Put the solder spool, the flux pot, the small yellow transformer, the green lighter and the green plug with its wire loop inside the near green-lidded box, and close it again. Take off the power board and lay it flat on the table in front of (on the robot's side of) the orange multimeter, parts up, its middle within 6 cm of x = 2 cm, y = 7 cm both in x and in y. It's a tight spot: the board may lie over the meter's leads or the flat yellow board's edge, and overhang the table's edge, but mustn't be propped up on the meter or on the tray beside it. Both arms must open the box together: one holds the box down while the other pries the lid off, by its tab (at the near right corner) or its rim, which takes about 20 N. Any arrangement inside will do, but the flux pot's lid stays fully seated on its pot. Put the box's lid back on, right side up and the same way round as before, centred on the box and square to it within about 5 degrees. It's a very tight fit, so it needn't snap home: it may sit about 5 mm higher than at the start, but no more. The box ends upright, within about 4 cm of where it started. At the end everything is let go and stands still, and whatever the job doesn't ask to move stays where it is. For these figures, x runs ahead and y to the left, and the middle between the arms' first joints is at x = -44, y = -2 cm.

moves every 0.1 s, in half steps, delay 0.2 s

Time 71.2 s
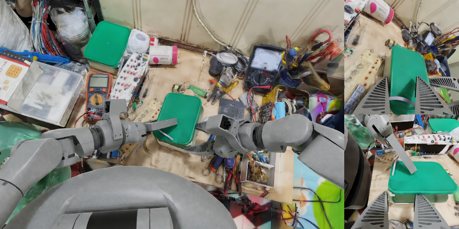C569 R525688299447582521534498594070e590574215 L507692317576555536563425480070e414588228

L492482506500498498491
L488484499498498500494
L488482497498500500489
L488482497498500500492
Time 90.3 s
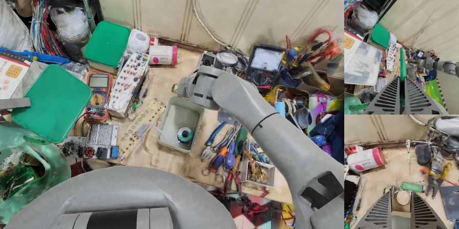C569 R526692347504591541596508473050e551585238 L422639309575554537563425481009e359558201

R500506494
R500504496
R500502496
hold
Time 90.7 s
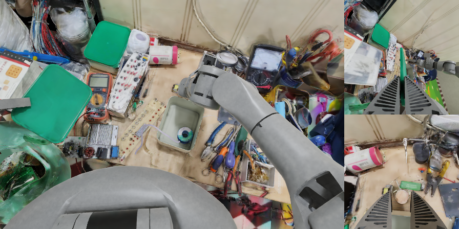C569 R526693347504591540595509471050e551585238 L422639309575554537563425481009e359558201

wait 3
R500512500
R500524500
R498530502
R496518504
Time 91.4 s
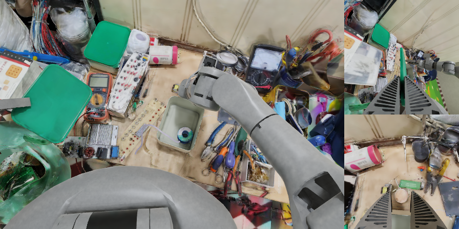C569 R527695346504592540595509470050e550585238 L422639309575554537563425481009e359558201

R496516506
R498522506
R498518504
R498508506
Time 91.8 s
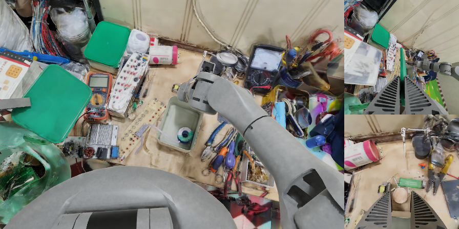C569 R527700345504592539595509470050e546585239 L422639309575554537563425481009e359558201

R498506506
R500502506502500498494
R498498504502500498494
R500498504500498498488
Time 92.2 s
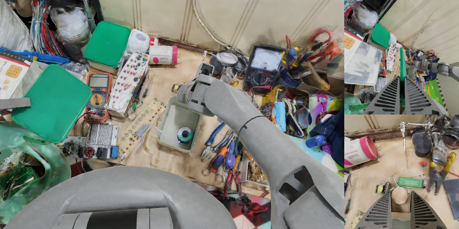C569 R526703346504592540595509469049e543585240 L422639309575554537563425481009e359558201

R500502500500498498488
R500500502500498500488
R498500500500498500488
R502500498500498500494
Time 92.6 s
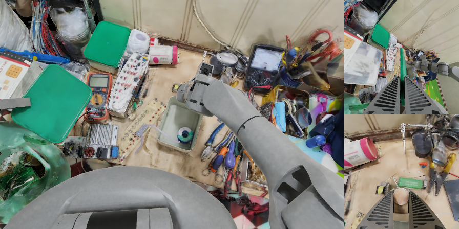C569 R526702346505592540595509469039e542585240 L422639309575554537563425481009e359558201

R502500500500498498494
R502488498500500498494
R498474498500500500504
R498444500
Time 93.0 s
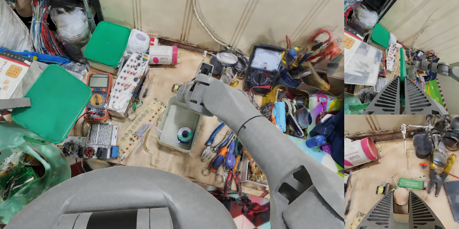C569 R526702346505591540595508470039e544585240 L422639309575554537563425481009e359558201

R502422498
R504448498
R504486496
R502502496
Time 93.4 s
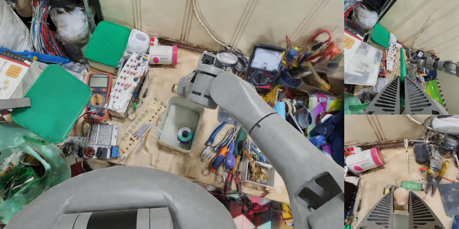C569 R526691347505591541595508470039e551585238 L422639309575554537563425481009e359558201

hold
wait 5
R496490504502498500500e510498501
R482468507506494500500e532492500
R466452502510488501500e558482497
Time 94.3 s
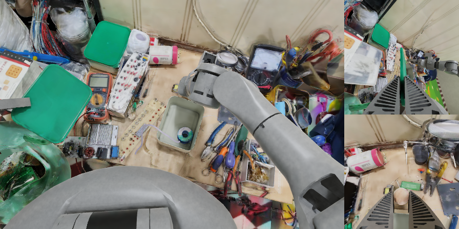C569 R526690346505591540595508470039e553585238 L422639309575554537563425481009e359558201

R461450482508486500500e576472496
R471466448502488500500e581468493
R486482433498492502500e573468490
R499492448496498502500e548476493
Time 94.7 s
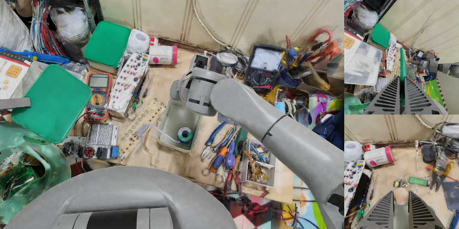C569 R518684340500591542597510479039e563582236 L422639309575554537563425481009e359558201

R507492484e520488499
R504492504
R500498504
R500498504
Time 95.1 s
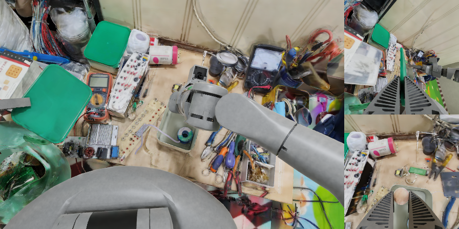C569 R516683331498592540598510481039e572578235 L422639309575554537563425481009e359558201

R500498504
R500498504
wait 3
R500512500
R500524500
R498530500
